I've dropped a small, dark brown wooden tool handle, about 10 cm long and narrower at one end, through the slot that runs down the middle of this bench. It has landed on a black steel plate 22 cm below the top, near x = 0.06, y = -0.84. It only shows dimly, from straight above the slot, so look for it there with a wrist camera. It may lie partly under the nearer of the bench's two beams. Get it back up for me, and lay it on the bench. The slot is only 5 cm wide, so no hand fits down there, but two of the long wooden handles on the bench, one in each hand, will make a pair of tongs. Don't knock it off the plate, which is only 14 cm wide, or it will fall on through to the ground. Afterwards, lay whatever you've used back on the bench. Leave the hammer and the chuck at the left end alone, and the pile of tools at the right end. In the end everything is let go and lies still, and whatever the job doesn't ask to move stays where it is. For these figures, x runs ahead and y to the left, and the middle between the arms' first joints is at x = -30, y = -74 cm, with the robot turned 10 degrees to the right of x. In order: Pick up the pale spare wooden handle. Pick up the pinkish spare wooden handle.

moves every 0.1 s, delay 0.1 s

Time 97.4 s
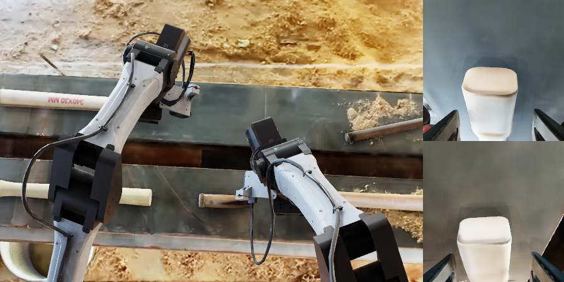C572 R545760305535594502505496600057 L459758354466594510495509401056

R505495490495499497500 L491499481490500504500
R504483493497499498500 L492486485493500503500
R502466495503500498500 L494468489500500502500
R501450499510500499500 L495453493507500501500
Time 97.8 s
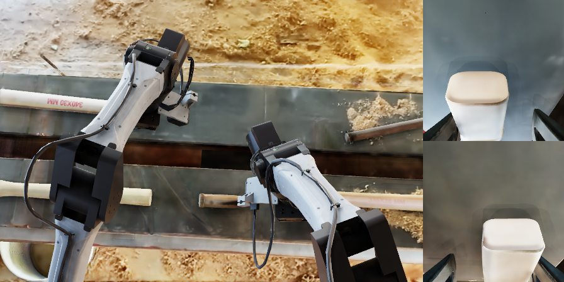C572 R546761302537593497504502600057 L458759350464593503495502400056

R500436500518500499500 L496439492514500500500
R499432498522500499500 L497426492520500500500
R501452498517501499500 L498439498519499500500
R504474496509502498500 L502461504515499500500
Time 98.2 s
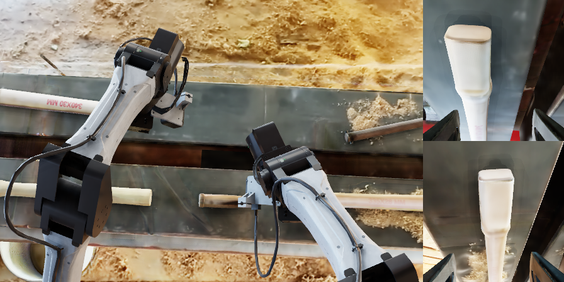C572 R545745301536593511502487599057 L455746345464593509495508400056

R506492497503503497500 L502483506509499501500
R505497498502503497500 L500494503505499501500
R503496500502503498500 L499493503504499501500
R503496500503502498500 L500493503504499501500
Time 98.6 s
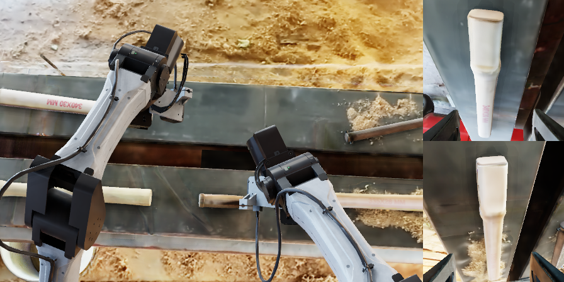C572 R546741301537592514502484599057 L456741346465592515495515401056

R502497500 L500492503504499501500
R501497501 L501493502503500501500
R500497501 L501493501
R499497502 L500494500
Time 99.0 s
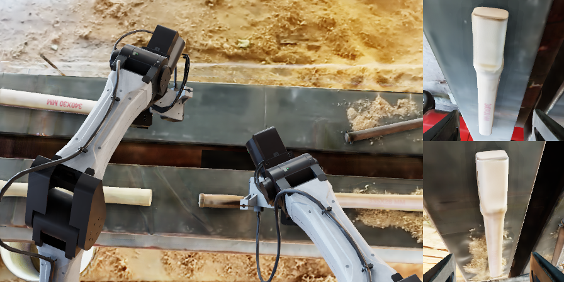C572 R547741300539591514504483599057 L456741347463591517495516401056

R499497502 L500494500
R499497501 L500495500
R499497501 L500497500
R499498501
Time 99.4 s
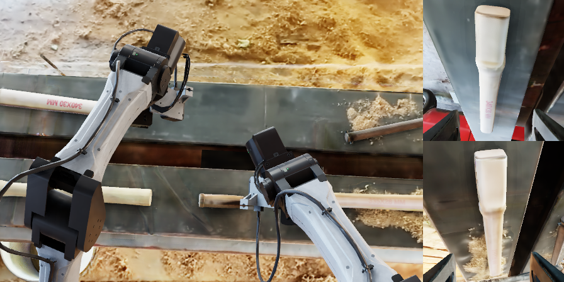C572 R547741300539591514504483598057 L456740347463591518495518402056

hold
hold
hold
hold
